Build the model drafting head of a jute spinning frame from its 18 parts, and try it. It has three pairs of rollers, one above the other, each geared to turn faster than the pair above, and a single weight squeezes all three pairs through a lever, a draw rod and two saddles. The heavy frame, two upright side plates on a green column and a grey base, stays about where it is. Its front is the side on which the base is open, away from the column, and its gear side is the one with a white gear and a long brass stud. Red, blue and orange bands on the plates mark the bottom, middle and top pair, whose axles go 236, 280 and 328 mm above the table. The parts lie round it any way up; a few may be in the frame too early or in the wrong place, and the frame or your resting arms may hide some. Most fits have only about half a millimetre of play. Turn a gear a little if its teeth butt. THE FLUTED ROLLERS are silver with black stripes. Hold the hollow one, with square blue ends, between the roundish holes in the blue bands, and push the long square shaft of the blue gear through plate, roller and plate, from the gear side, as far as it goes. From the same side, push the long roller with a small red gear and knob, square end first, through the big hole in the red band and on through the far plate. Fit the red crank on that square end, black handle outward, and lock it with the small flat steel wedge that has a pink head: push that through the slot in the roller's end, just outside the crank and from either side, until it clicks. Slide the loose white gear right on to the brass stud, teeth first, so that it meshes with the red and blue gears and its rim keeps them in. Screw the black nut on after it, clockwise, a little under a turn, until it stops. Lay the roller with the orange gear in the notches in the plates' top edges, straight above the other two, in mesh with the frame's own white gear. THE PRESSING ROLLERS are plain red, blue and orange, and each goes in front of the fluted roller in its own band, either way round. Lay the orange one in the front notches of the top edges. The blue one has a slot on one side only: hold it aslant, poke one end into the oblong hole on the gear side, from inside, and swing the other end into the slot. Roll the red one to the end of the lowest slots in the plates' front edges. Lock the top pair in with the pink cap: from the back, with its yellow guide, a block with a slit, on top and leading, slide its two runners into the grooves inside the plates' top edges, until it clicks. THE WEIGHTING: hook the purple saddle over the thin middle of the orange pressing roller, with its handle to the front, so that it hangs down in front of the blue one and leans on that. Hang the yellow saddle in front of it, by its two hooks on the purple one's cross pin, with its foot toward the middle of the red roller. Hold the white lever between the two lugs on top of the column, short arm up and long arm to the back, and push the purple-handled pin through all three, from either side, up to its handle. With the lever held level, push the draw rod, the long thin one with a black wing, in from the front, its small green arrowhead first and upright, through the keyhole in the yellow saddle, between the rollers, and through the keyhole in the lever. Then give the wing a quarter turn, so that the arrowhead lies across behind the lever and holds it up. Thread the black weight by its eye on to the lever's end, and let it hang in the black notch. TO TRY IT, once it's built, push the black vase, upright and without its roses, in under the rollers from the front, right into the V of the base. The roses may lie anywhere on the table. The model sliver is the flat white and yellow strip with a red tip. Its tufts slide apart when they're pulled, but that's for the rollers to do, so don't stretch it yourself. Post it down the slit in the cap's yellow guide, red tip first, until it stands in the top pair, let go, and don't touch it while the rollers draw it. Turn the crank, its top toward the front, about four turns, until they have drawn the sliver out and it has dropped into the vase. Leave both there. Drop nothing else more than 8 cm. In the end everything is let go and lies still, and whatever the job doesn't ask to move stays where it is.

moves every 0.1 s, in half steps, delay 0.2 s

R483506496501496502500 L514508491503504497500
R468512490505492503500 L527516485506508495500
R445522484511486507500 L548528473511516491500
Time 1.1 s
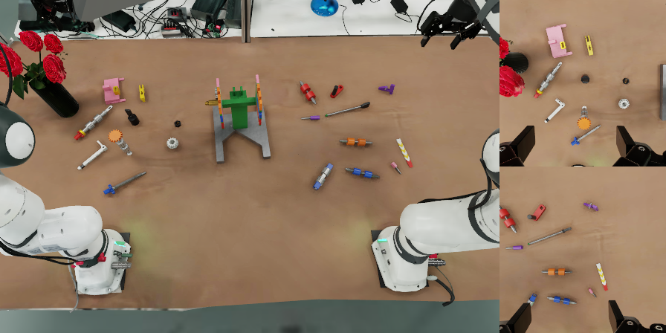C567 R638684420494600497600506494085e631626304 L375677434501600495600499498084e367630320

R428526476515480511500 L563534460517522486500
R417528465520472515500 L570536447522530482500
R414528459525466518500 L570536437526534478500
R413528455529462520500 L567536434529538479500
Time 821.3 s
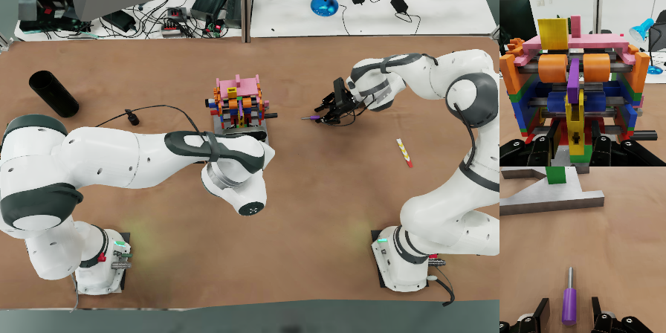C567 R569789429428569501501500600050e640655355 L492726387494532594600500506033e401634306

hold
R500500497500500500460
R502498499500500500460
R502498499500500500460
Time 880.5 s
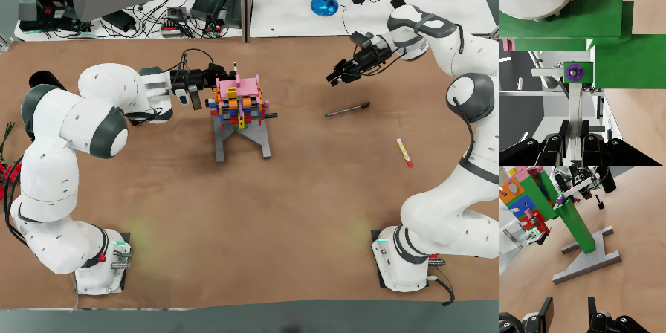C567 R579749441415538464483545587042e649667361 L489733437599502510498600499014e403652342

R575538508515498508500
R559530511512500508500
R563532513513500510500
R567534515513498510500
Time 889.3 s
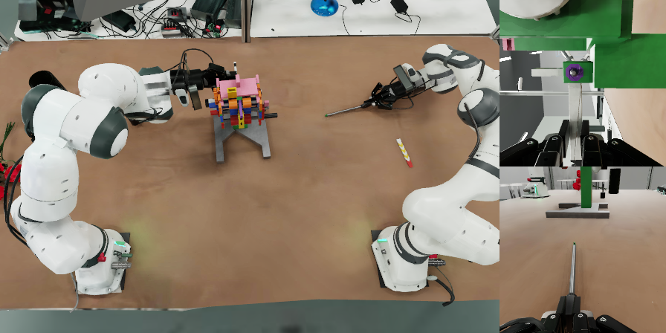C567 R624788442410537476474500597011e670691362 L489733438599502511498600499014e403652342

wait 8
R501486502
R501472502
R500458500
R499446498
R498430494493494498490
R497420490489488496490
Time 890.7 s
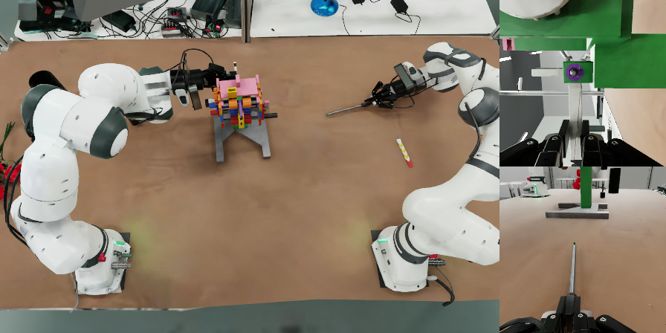C567 R624785442411538476474499597011e670689361 L489733438599502511498600499014e403652342

R490398482482482491490
R485384479479476487490
R476358465474466478490
R472340453470456470490
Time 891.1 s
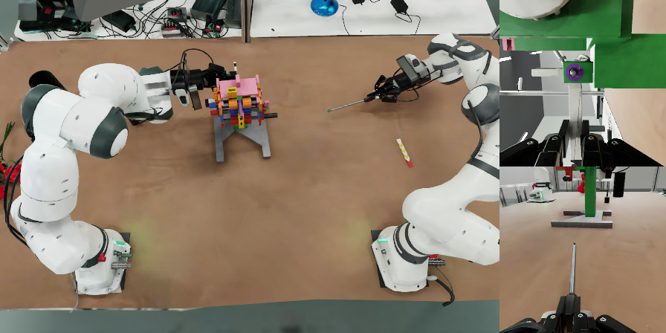C567 R622772441413538470469503595011e667682361 L489733438599502511498600499014e403652342

R460328440465444458490
R455326431463438450490
R447334424466434440490
R443342420469434437490
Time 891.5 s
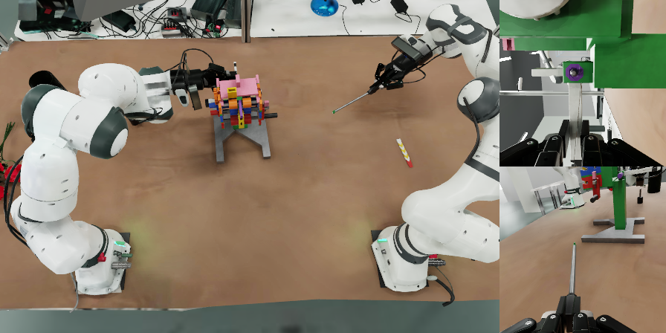C567 R615745432430543443447523582011e657674362 L489733438599502511498600499014e403652342

R440354412475436432490
R438362406479438431490
R432372400485440429490
R429376395492442428490
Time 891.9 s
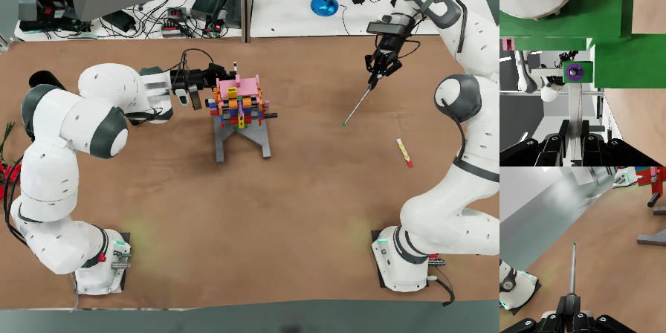C567 R602721417469548418433550555011e639669363 L489733438599502511498600499014e403652342

R432392400501440426490
R440406406505440425490
R436414405514440426490
R428420401520440427490
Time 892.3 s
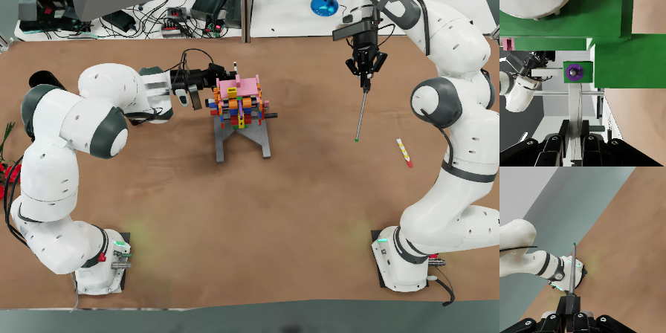C567 R588703400515549414439573531011e619662359 L489733438599502511498600499014e403652342

R423430398526440429490
R423434392532440429490
R428444398540438433490
R434452404546438436490
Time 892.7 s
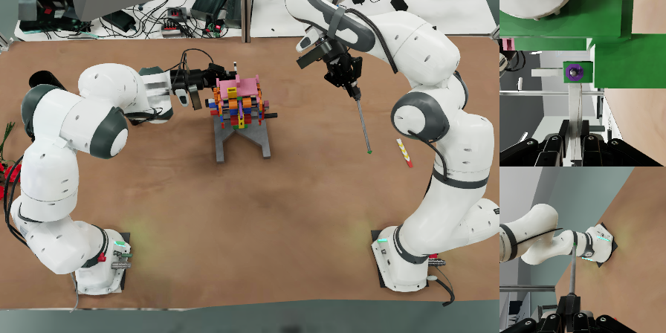C567 R573693384558546433457587523011e601656349 L489733438599502511498600499014e403652342

R438462413552438441490
R442468421556438446490
R433478420560438453490
R425482416563438460490
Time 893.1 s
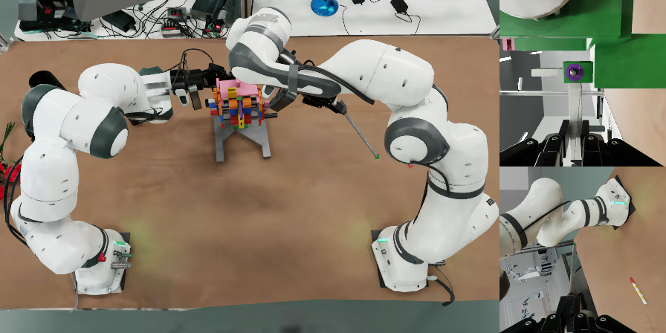C567 R559688368587537469472591531011e588651334 L489733438599502511498600499014e403652342

R419492419567436468490
R416496424569434474490
R418506433571432482490
R417514441572430490490
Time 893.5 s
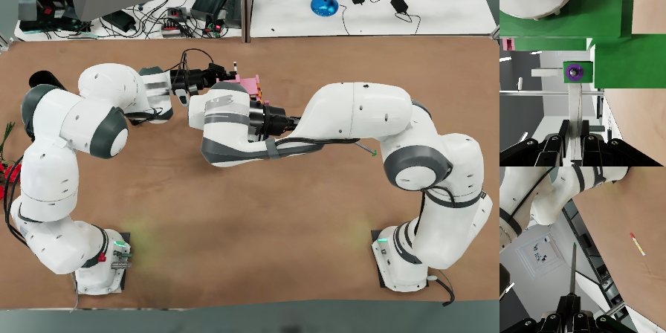C567 R545687352596524511474584547011e580649321 L489733438599502511498600499014e403652342

R413526445571430498490
R407534445571428504490
R403546446569428511490
R396558446567426515490
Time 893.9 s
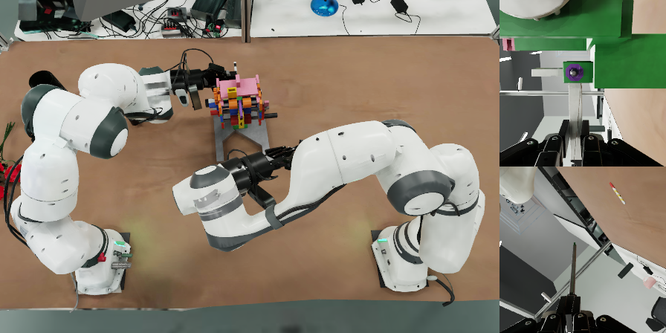C567 R532691340585509552457568559011e575649309 L489733437599502511498600499014e403652342

R395570452563424520490
R395578458560424525490
R401584468556422529490
R406586477552420535490
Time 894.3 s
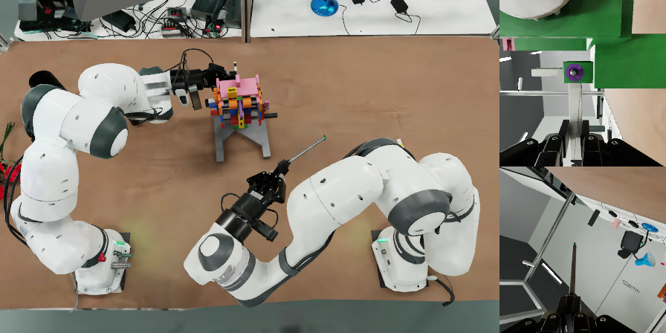C567 R518701330558493581430546554011e570652301 L489733437599502511498600499014e403652342

R416588489548420538490
R421586496545418541490
R430582509536428537490
R436580517528438534490
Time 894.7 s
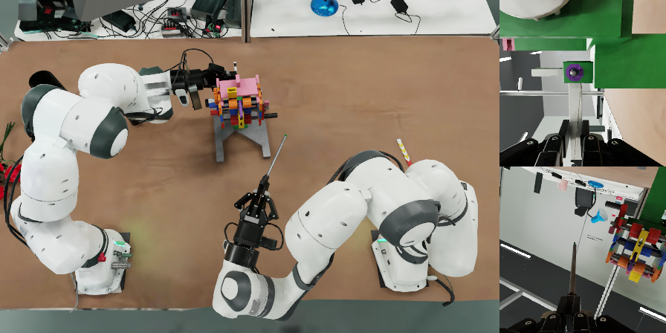C567 R506716327524478595407524529011e566656297 L489733437599502511498600499014e403652342

R446566526520450530490
R453552528515456527490
R461534528512464524490
R466520525509470521490
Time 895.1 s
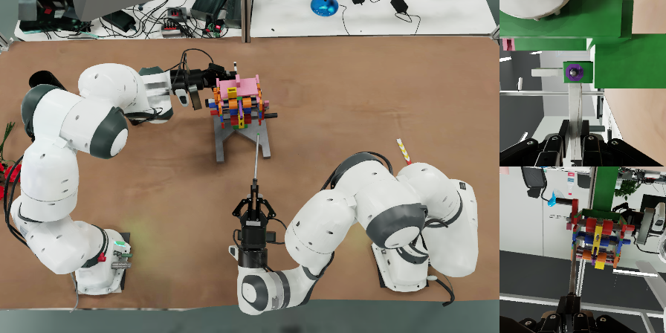C567 R501728331501469595401511505011e563660298 L489733437599502511498600499014e403652342

R470508523507478518490
R472500523503484516490
R473496515500488513490
R475494508499490511490
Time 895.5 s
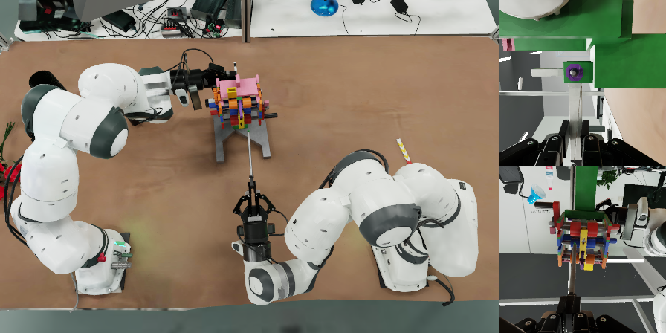C567 R499731335494465593400507496011e562662299 L489733437599502511498600499014e403652342

R476492502499492511490
R477492498501492510490
R477492498501492510490
R477492498501492510490
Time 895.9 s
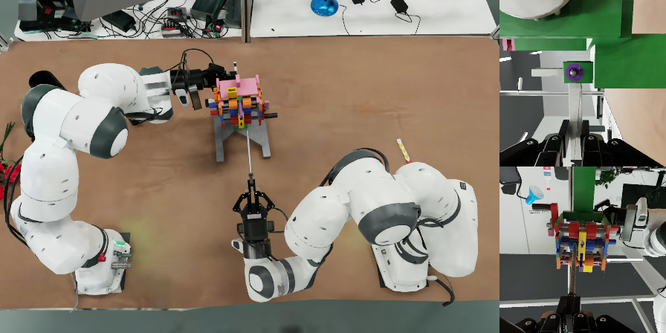C567 R499732336494465593400507496011e562662300 L489733437599502510498600499014e403652342

R477492498501492510490
R477492498501492510490
R482494500501494510490
R487496500499496508490
R493498501
R494500499
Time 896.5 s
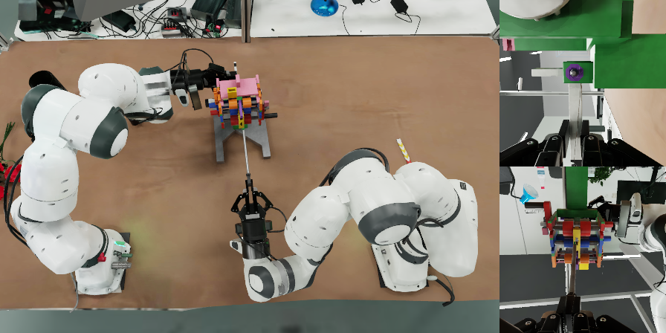C567 R497731336491464593400503492011e562662300 L489733437599502510498600499014e403652342

R494500499
R494500499
R494500499
R494500499
R496500501
hold
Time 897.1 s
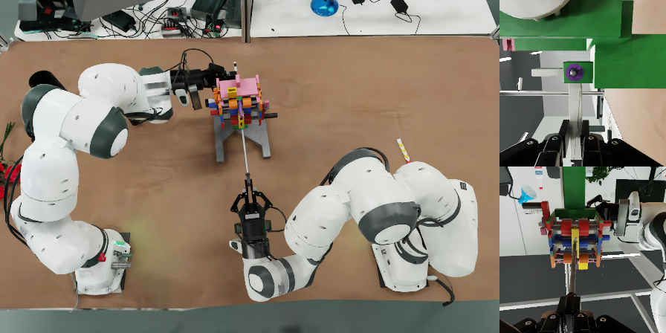C567 R497731336491464593400502492011e562662300 L489733437599502510498600499014e403652342

hold
hold
R499504498
R499504498
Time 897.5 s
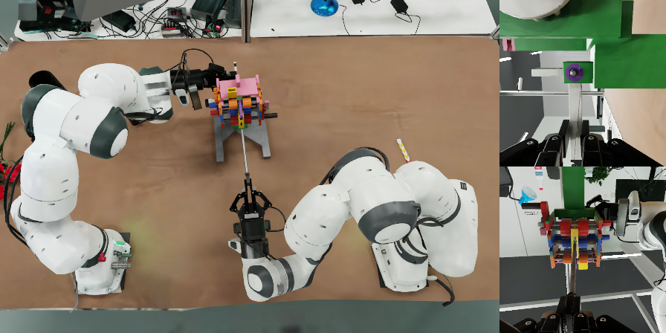C567 R496730336492464593400502492011e562662301 L489733437599502510498600499014e403652342

R498506501
R498506507
R498508510503502500490
R497508513
R498508510
R498506507
R498506501
R498504501
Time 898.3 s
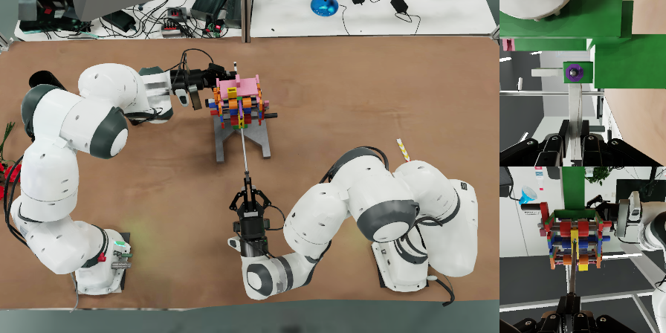C567 R496731338492464593400501492011e562662301 L489733437599502510498600499014e403652342

hold
hold
hold
hold
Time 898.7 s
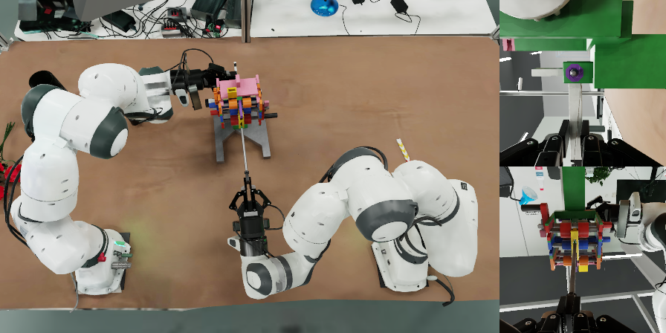C567 R496731338493464593400502493011e562663302 L489733437599502510498600499014e403652342

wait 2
R501498494
R501498494
R501496494
R502496496
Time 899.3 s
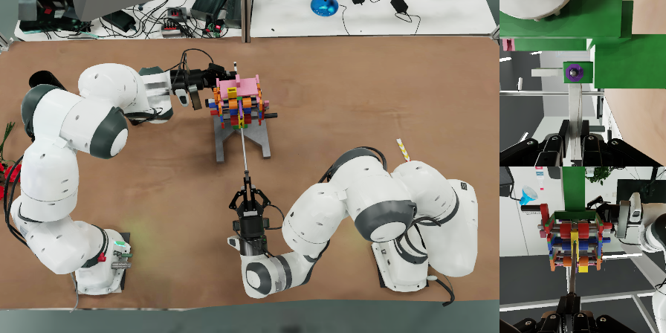C567 R496732338492464593400502493011e561663302 L489733437599502510498600499014e403652342

R502496499
R502496499
R503496500
R504494502503500503490
R503494500
R503494500
R502496499
R503496497
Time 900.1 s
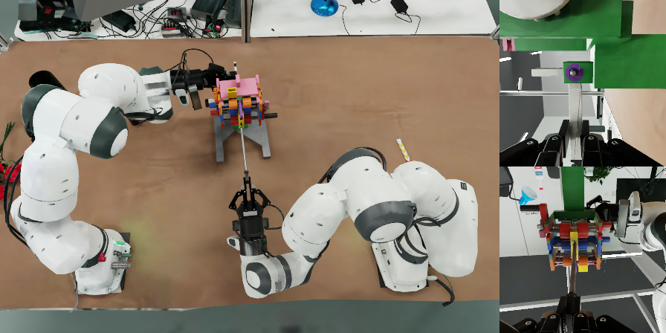C567 R496732339493464593400501492011e561663301 L489733437599502510498600499014e403652342

R503496497
R503496497
R503496497
R503496497
R503496497
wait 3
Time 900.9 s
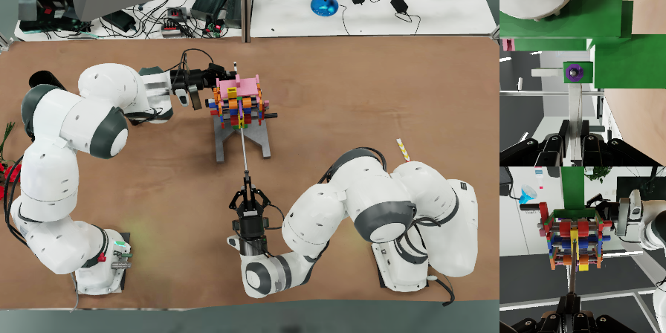C567 R496731338493463593400500492011e561663301 L489733437599502510498600499014e403652342

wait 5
R499500506
R499500511
R498500517
R498498523
R496498524502500499490
R496500524
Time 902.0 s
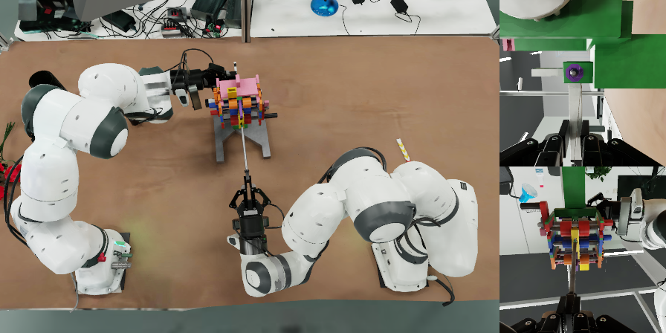C567 R496731339493462592400500493011e561663302 L489733437599502510498600499014e403652342

R496500527
R496502527
R495502522
R495504519
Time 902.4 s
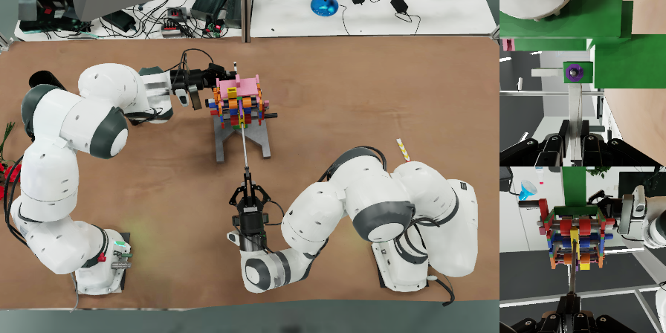C567 R496730342494460591400500493011e561664302 L489733437599502510498600499014e403652342

R496504514
R495504512495498497490
R495504509495498497490
R495504509495498497490
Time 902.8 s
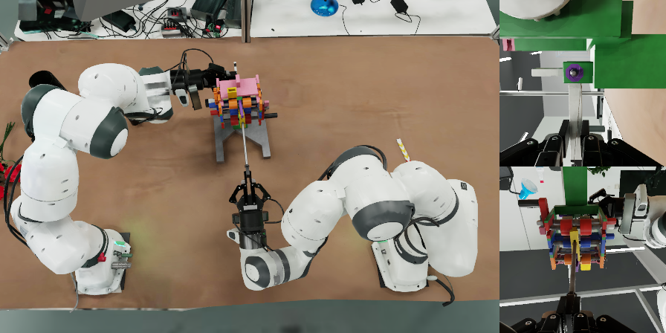C567 R496730343494460591400500494011e561664302 L489733437599502510498600499014e403652342

R495504509495498497490
R495504509495498497490
R495504509495498497490
R495502509
R498500507
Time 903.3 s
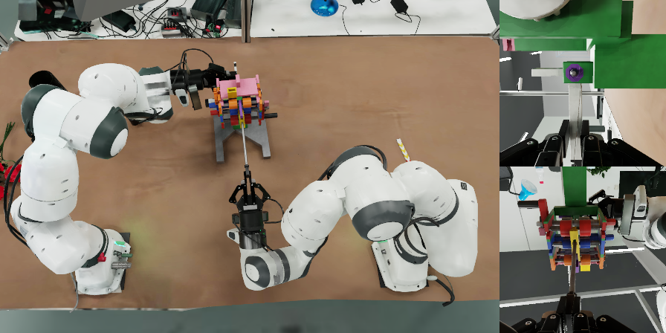C567 R496731343493460592400500493011e561664303 L489733437599502510498600499014e403652342

R498498504
hold
hold
hold
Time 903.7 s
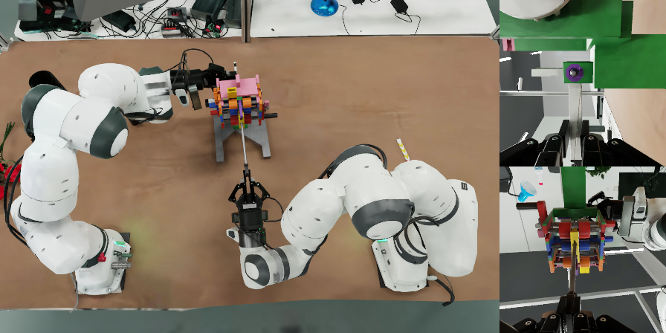C567 R495731344493461592400500493011e562663303 L489733437599502510498600499014e403652342

R499498514
R498498525
R498498538499500498490
R499500545
R497500547
R499500545503500500490
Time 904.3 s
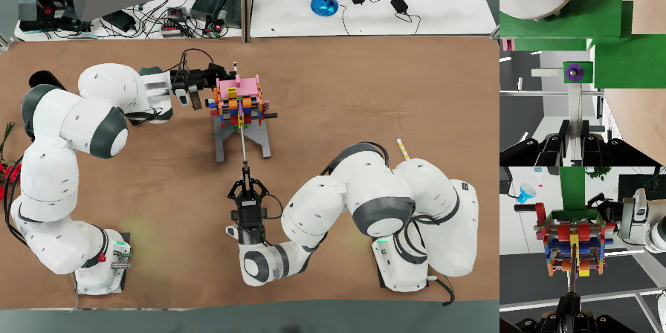C567 R495731349494462592400500493011e562663305 L489733437599502510498600499014e403652342

R497498544
R499498543
R497496544
R497496544
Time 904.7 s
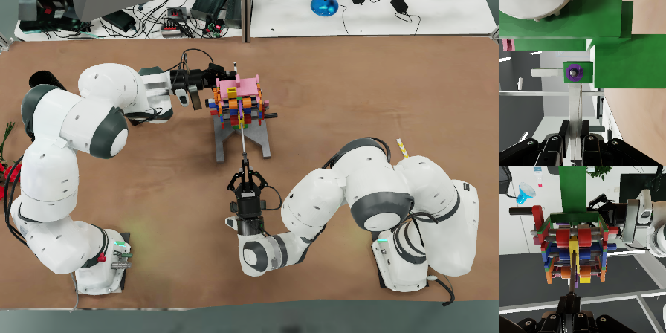C567 R494731355494461592400500493011e563663308 L489733437599502510498600499014e403652342

R497496544
R497494544
R496494542
R496494542
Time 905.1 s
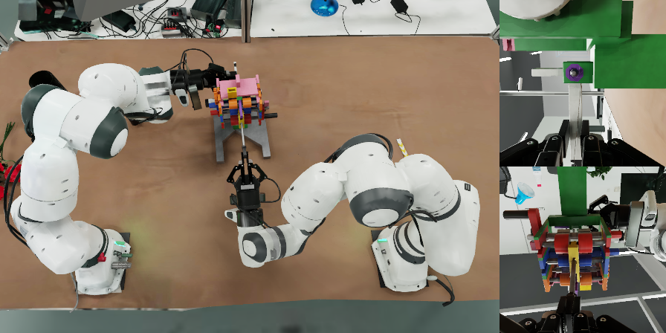C567 R494731362494461592400500493011e564663310 L489733437599502510498600499014e403652342

R497496531
R497496528
R495496525
R495496525
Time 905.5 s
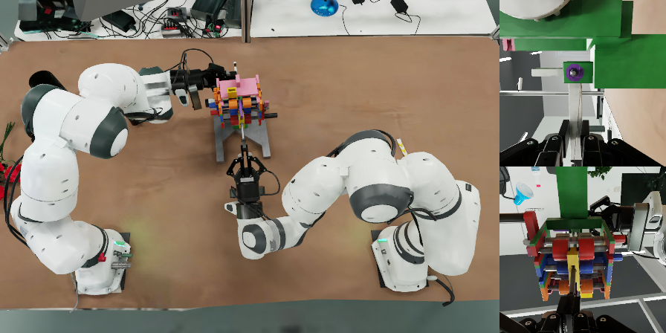C567 R494731367493461592400500493011e564662312 L489733437599502510498600499014e403652342

R495496522
R497496521
R495496522
R495496522
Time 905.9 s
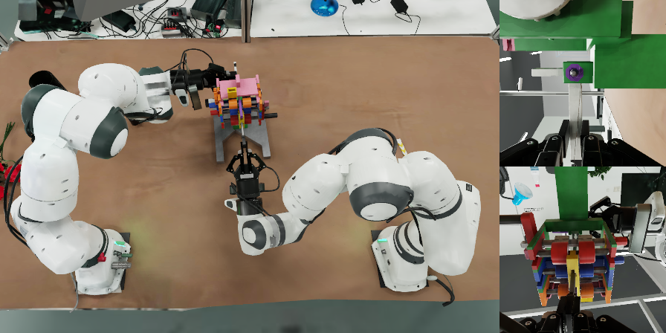C567 R494731370493461592400500492011e565662313 L489733437599502510498600499014e403652342

R495496522
R496496517
R496498511
R495498507
